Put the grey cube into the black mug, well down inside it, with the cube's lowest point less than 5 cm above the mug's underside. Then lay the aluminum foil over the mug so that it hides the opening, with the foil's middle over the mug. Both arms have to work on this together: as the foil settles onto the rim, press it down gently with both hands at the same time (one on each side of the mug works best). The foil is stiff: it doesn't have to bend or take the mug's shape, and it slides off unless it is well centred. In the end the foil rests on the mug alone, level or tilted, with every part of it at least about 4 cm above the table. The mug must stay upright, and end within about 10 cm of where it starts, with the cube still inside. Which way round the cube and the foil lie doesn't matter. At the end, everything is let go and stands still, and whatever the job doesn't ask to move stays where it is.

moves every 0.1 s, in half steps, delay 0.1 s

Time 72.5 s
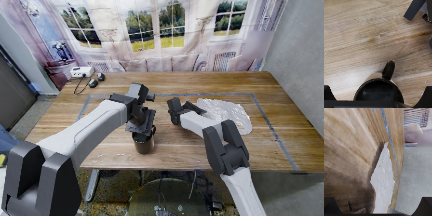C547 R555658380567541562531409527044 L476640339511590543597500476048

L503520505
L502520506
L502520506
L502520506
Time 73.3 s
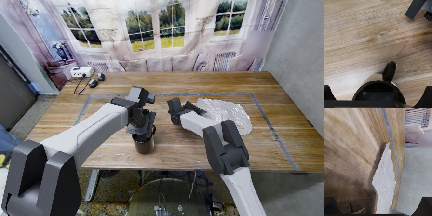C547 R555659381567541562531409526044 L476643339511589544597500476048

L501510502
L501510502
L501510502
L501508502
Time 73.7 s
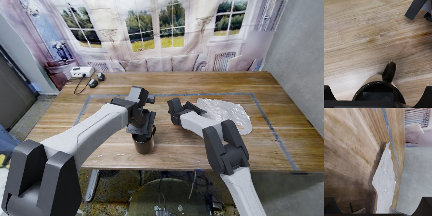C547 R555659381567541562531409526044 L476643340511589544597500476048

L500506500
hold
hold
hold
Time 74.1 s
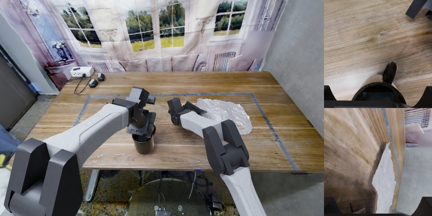C547 R555659381567541562531409526044 L476644340511590543597500476048

R502498499499500498460 L500498500500500500514
R502498499499500498460 L500500500500500500508
R502498499499500498471 L500498500500500500506
R502498499500500500492
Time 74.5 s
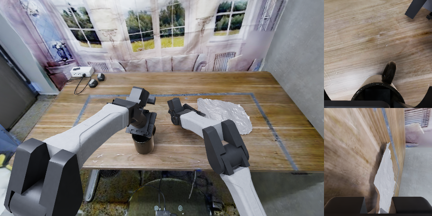C547 R555659381567541562531409526006 L477644340511589543597500476056

hold
hold
hold
hold
hold
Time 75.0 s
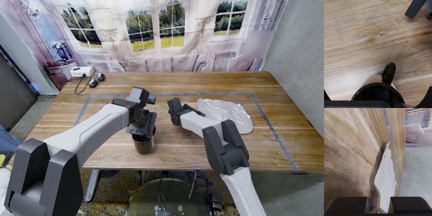C547 R555659381567541562531409527004 L477644340511589543597500476056

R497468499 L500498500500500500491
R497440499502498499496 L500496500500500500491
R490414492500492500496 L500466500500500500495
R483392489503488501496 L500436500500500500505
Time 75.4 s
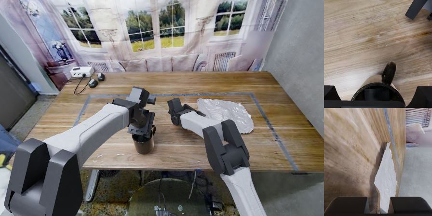C547 R555658380567541562530409528002 L477644340511590543597500476042

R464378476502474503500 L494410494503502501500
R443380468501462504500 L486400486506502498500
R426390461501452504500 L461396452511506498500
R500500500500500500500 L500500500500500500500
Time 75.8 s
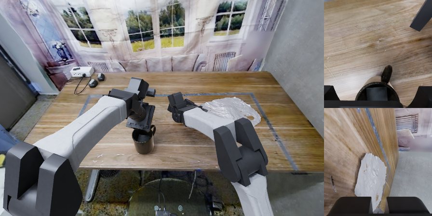C547 R552641374560542568527409532000 L477634340512589545597499475043

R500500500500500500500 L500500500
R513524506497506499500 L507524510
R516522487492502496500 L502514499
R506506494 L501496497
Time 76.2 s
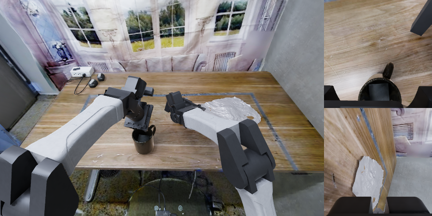C547 R550639373558542570525409533000 L475633340512589545597499475043

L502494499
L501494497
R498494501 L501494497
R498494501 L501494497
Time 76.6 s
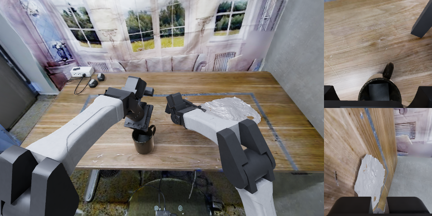C547 R551639373558542570525409534000 L475633340512589545597499475043

R516514494501510502514 L488476486504502499500
R531534489501520502510 L474458472508502497500
R544552483503526501520 L461440459511504498500
R553568479500530500506 L454428453515506497500
R545566484497526499507 L463444470512504499500
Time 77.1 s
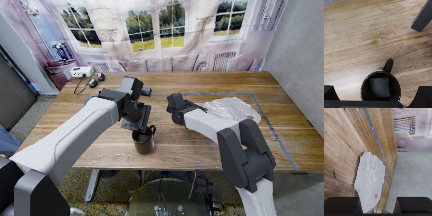C547 R553641372561541567528409530018 L473628336513587547597499475043

R541570482494524499509 L467460472507506500500
R532562483497522499510 L472476473503506501500
R527552487500520500506 L472480468501506502500
R525544491500518500500 L470476470503506501500
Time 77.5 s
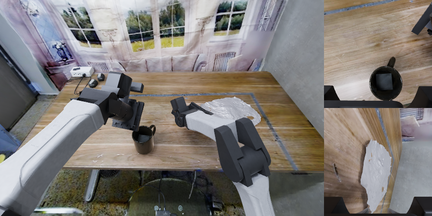C547 R559648369568542560531409528033 L469621333514584552597499475043

R524540493500516500508 L476474475504506499500
R522536493499514498509 L480480477503506501500
R522536493499514498505 L482486481501506502500
R519536492499512498500 L484490480
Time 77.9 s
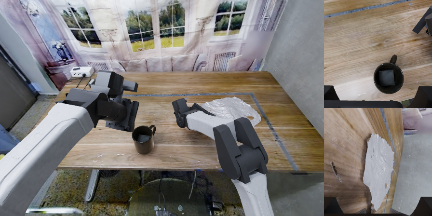C547 R562652368571542556533409525041 L466617330515583554597499474043

R517536493497512499500 L482490481
R519536492496512498500 L482488481501504502500
R516534494496510498500 L485488481
R514528496496508498500 L488490486
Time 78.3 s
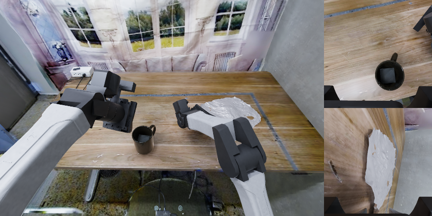C547 R564654368574542553535409523040 L464615329515583554596500473043

R509524496496506498500 L492496488
R508522497 L493500490
R506520498 L492502491
R506522498 L492500491
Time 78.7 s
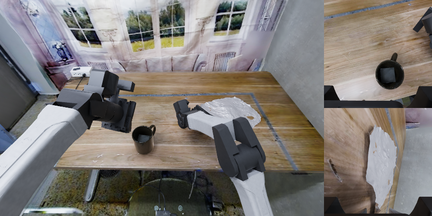C547 R564655367574542552535409523040 L464614328516582555596500473043

R506520498 L493500493
R506514498 L497498495
R504504499
hold
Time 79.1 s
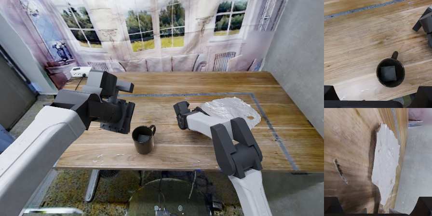C547 R565658367576542550534409524040 L463614327516582554596500472043

R498494504
R497496502
hold
hold
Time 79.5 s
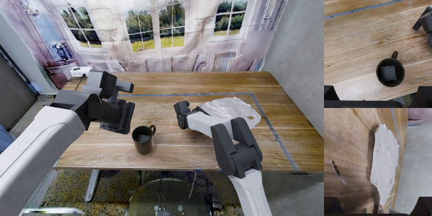C547 R565657367576542550535409523040 L463614327516582554596500472043

hold
R502502503
R506504508503498501500
R507504510
R512506514
R514510514
R513512513
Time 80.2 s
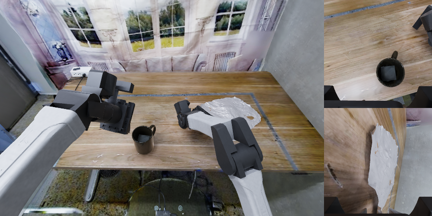C547 R566657368576541551535409522040 L463614327516582554596500472043

R513514513
R513514516
R508512516
R509510518
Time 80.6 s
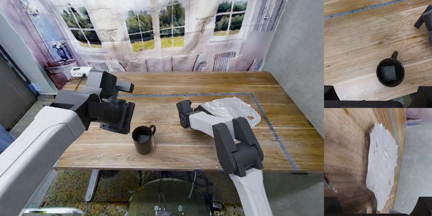C547 R568658369576540550534409522040 L463614327516582554596500472043

R511508519501496502500
R511506519
R512506521
R512508521
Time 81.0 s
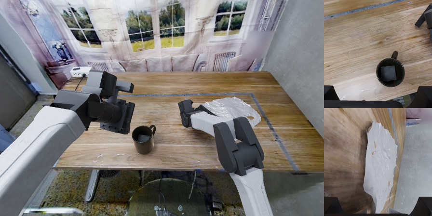C547 R570658370577540550533408521040 L463614327516582554596500472043

R511510519501494504500
R509510521501494504500
R509510521501494504500
R508510519501494504500
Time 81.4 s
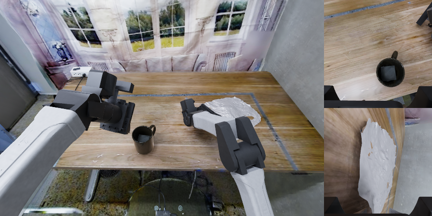C547 R573657372577539550533408521040 L463614327516582554596500472043

R511510519499494503500
R512510521499494503500
R511512519499496503500
R505512518501496504500
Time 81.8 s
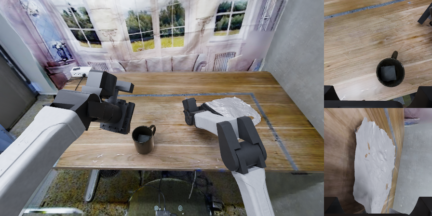C547 R575657373577539550533408521040 L463614327516582554596500472043

R500510514501494504500
R496508512501494504500
R495508511501494504500
R497508509498494504500
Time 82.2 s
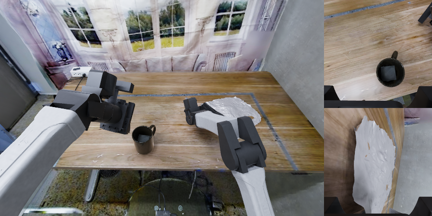C547 R575658374577539550533408520040 L463614327516582554596500472043

R497508507
R499506506
R499504503
hold
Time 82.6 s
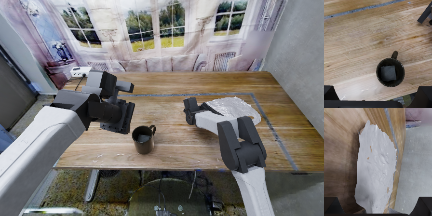C547 R575658375575541552534409522040 L463614327516582554596500472043

hold
hold
hold
hold
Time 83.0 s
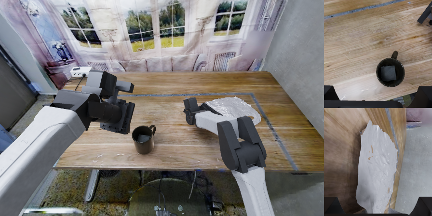C547 R575659375575541552534409522040 L463614327516582554596500472043

hold
hold
R502498499502502499460
R500498500502502499460
R500498500502502499474
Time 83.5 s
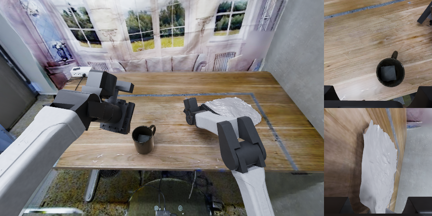C547 R575659375575541552534409522016 L463614327516582554596500472043

R500498500502502499495
hold
R501496497
R501498497
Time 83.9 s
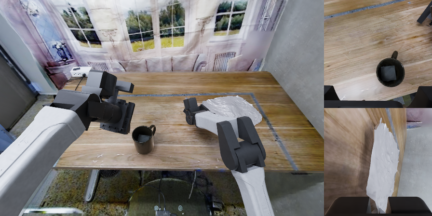C547 R575659375575541552534409522002 L463614327516582554596500472043

hold
hold
hold
hold
hold
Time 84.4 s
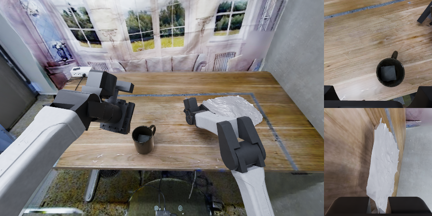C547 R575659375576540552534408521002 L463614327516582554596500472043

hold
R499476498
R499454498498498501498
R495434496498494501498
R489414495501492502498
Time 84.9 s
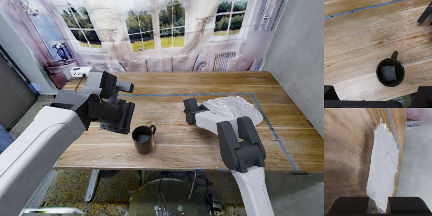C547 R575659375576541551534409523002 L463614327516582554596500472043

R474390491504482502499
R466378485504474502498
R448382477502462503498
R433392480503456505498
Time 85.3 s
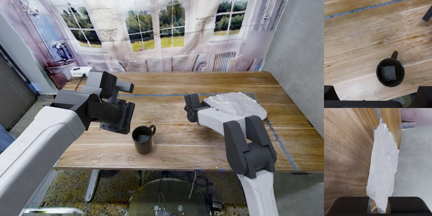C547 R574647372574540554532409525002 L463614327516582554596500472043

R429400480502450506499
R430404482503450505499
R438410483503452505499
R442414486503456505499
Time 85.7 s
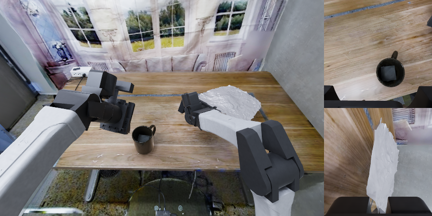C547 R565634367561542567527409532002 L463614327516582554596500472043

R459438493502466503499
R473460499502478503499
R484480501501486502499
R489490498501490502499
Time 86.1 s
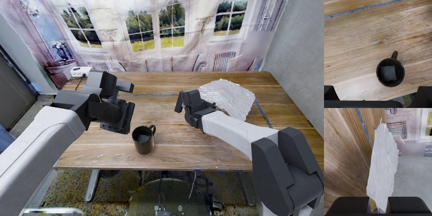C547 R560626365552542575524409535002 L463614327516582554596500472043

R491490497501490502499
R491490497501490502499
R492486498501492502499
R494478502505496504499
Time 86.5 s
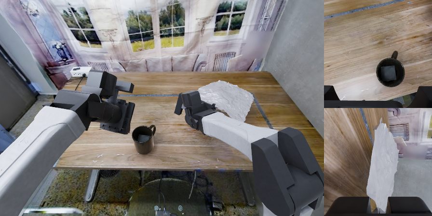C547 R559628365550543575522410537002 L463614327516582554596500472043

R497480502507498503499
R498488501
hold
R501506497
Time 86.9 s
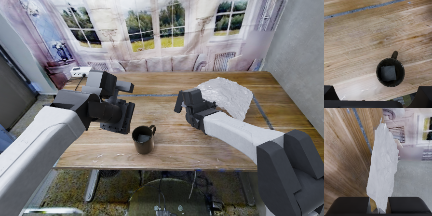C547 R558624365548541578523409534002 L463614327516582554596500472043

R501508497
R501508497
R502508499
R502506499
R502506499
R502506499
R502506499
R502506499
R502506499
R502506499
R502506499
R502506499
R502506499
R477502484497488499499 L500500500502500499460
R454500471497476499499 L500500500502500499460
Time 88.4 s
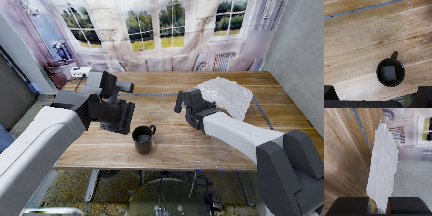C547 R558624365547541578523409535002 L463614327516582554596500472038

R431494457497462499499 L500500500502500499467
R413468460503454505499 L500498500502500499488
R428448478513462508499 L501496502
R428442483515462512499 L501496502
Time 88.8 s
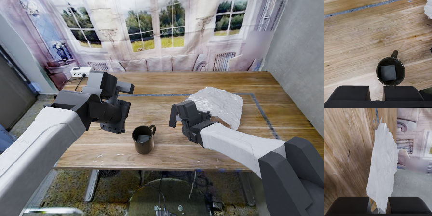C547 R549630356536547580513412546002 L463615327516583554596500472000

R426452480513458508499 L501496502
R436464480509464506499 L500496500
R427466477507460507499 L500496500
R420462474508458509499
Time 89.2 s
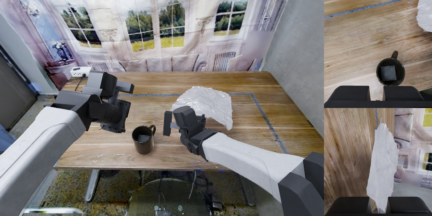C547 R540627352521547586507412546002 L463615327516582554596500472000

R434462477508464509499
R428462471508460509499 L507504510500500500538
R422464470508458509499 L513510523500500500538
R435468474507464507499 L514512524500500500531
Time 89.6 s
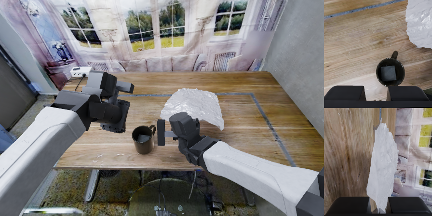C547 R530626346505547588500412547002 L463615328516582555596500472016

R425470471507460507499 L518520534
R421468469507458507499 L521524542500500500491
R433470472507464507499 L521520539500500500491
R426472468507460507499 L524516544502500499484
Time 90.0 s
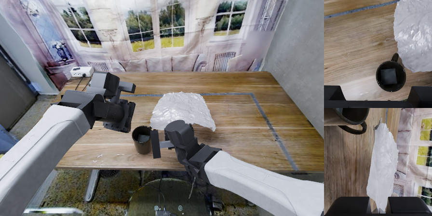C547 R520626340489549587491413548002 L464618330516583554596500472028

R422472466508458509499 L527514547
R434474470507464507499 L524510544503500501495
R426476465507460510499 L526514543501500502493
R423476465507458510499 L526518543501500502493
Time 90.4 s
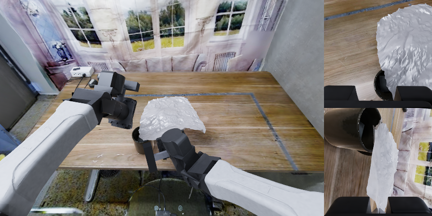C547 R511626334474550583483413547002 L467620335517582554596499472016

R433476468507464510499 L524514539501498502494
R433476468507464510499 L521516539501498502495
R439474473508466509499 L519514535501498502494
R443474476508468509499 L518512534
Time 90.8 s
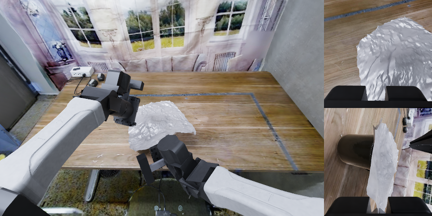C547 R502628329460551577476414545002 L469622339517582554596499471002

R448472477508472509499 L517512532
R457470483509478511499 L515510526
R464470486508482512499 L512508521
R469470490507484510499 L508508516
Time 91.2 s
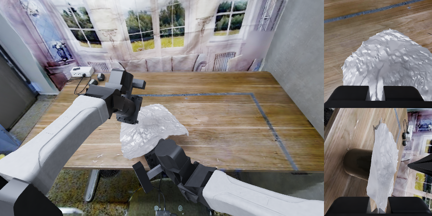C547 R496629325452551571472414542002 L471623342518582554596499471000

R471470488507484510499 L507506514
R472470490508484509499 L507506514
R471470488508484509499 L508506512
R471472488508486509499 L503504505
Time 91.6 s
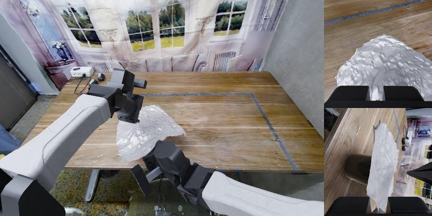C547 R493629324448551569470414541002 L472624343517582555596499471000

R474472491508488509499
R479472494507490510499
R484472498506492508499
R488472501506494508499
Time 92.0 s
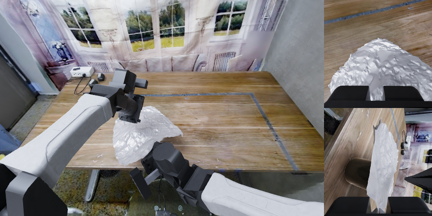C547 R491629322445550567469414539002 L472624344516582555596500472000

R490472499507494507499
R491472501507496507499
R491472501507496507499
R494476502506498506499
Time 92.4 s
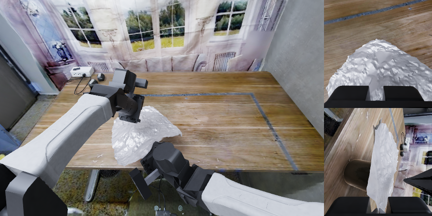C547 R490628322444549567469413538002 L472624344516582555596500472000

R496484501503498505499
R498494501
hold
hold
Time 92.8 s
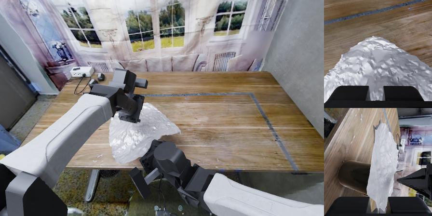C547 R490625322442546567471411536002 L472624344516582555596500472000

R503504501
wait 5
R502508499 L500516500
R502514499 L500532500
R502518499 L500544500
R500520500 L498554497
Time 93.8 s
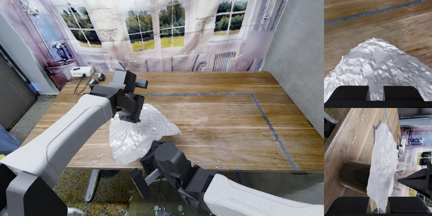C547 R490626322442546567471411536002 L472625344516582555596500472000

R498516501 L499538498
R499518503 L499528503
R499520503 L501524504
R499526503 L499530503
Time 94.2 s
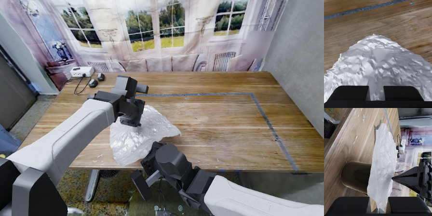C547 R490627322441546567471411536002 L472630344516582554596500472000

R498528501 L499532498
R498524504 L499528498
R498522504502500499514 L499522498
R498522501502500499507 L499518498
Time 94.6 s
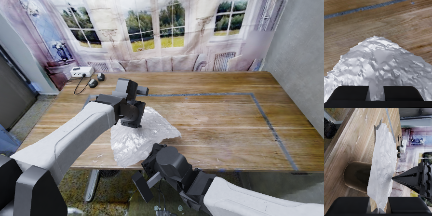C547 R490630321441546567471411536002 L472632344516582555596500472000

R498524501501500497510 L498516497
R500528500 L498518497
R499526503498500497507 L498518494
R501524502 L498514494
